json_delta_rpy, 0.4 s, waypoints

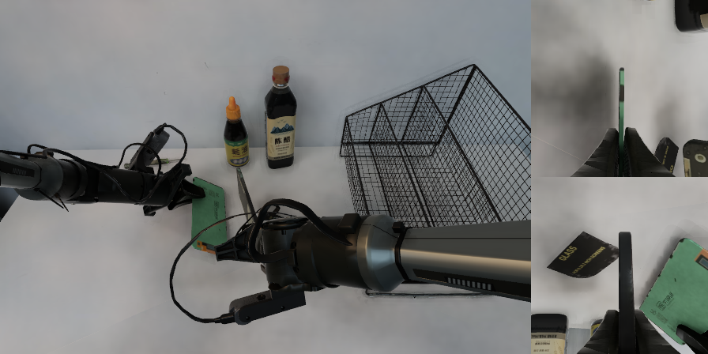R 310 40 102, 59 18 -79, -28 96 2, 6. L 447 168 55, 41 -66 -62, 8 -66 75, 2. Camera 16 21 556, 69 1 -73, 0 -100 -2

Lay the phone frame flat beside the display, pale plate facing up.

{"right": {"position": {"x": 3.0, "y": 1.2, "z": 13.1}, "rotation": {"roll": 0.3, "pitch": -1.2, "yaw": -0.5}, "grip": 0.00}, "left": {"position": {"x": -2.9, "y": -5.5, "z": -5.2}, "rotation": {"roll": -2.4, "pitch": 0.6, "yaw": -0.2}, "grip": 0.21}}
